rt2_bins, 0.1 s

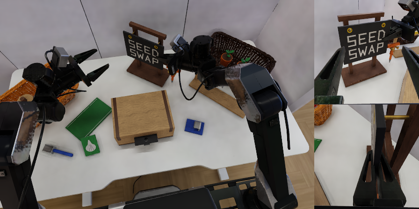R 545 -96 174, 60 76 -25, 78 -62 -1, 6. L 504 116 253, 45 -89 8, -89 -45 3, 80. Camera 45 7 757, 46 -9 -89, -18 -98 0

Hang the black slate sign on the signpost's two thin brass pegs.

0 129 127 128 128 128 128 255 128 128 128 128 128 128 48
